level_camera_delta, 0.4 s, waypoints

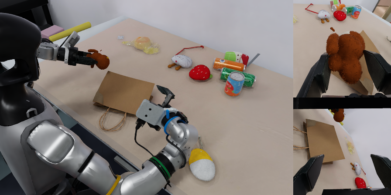R 15 470 490, -44 12 89, 49 -80 34, 81. L -198 485 721, 94 30 15, 23 -26 -94, 48. Camera 640, 0 69 73, 100 0 0

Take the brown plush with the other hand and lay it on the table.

R503502498499501500501 L436551564503464509457
